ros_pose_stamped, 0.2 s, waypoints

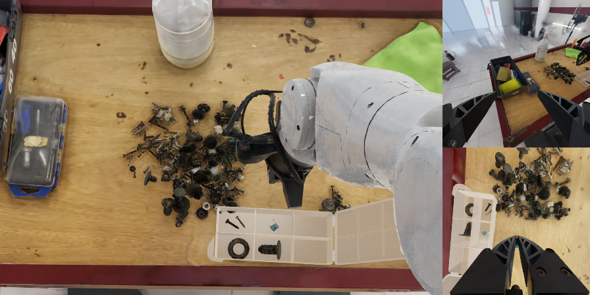R 366 -105 60, -2 17 -98, 100 10 0, 3. L 259 414 233, 75 -30 -59, -39 -92 -2, 90. Camera 162 -24 918, 26 0 -96, 2 -100 0
right_pose: {position: {x: 0.3658, y: -0.1045, z: 0.0601}, orientation: {x: -0.668, y: -0.739, z: -0.059, w: 0.065}}
right_gripper: {position: 0.0033}
left_pose: {position: {x: 0.2586, y: 0.4139, z: 0.2327}, orientation: {x: 0.872, y: -0.184, z: 0.447, w: 0.080}}
left_gripper: {position: 0.0898}

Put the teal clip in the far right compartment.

right_pose: {position: {x: 0.3214, y: -0.1345, z: 0.0600}, orientation: {x: -0.702, y: -0.710, z: -0.037, w: 0.040}}
right_gripper: {position: 0.0000}
